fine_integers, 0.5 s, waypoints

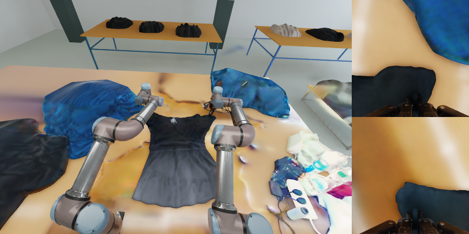R 886 -304 17, 1 0 -100, -90 44 -1, 9. L 900 290 18, 6 0 -100, 98 18 6, 9. Camera -98 16 982, 70 1 -71, 5 -100 3
88552,-30419,1734,-16612,26582,-108,937,89955,29043,1803,19774,23820,609,914

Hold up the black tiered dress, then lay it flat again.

86011,-30105,11740,-15645,24893,-1878,17,87265,29044,11811,18651,22490,2443,29
